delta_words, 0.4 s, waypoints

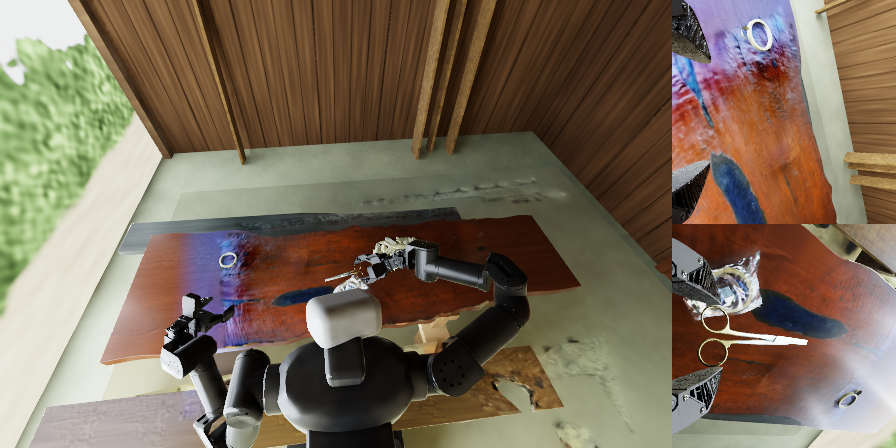R 80 1062 602, -61 76 23, -36 -53 77, 63. L -468 1054 466, 23 58 78, 95 3 -30, 92. Camera 1306, -1 78 63, 100 2 0

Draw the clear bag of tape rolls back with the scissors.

R left 3 down 1 near 4 tipnear 10 cw 11 tipleft 4 close 41
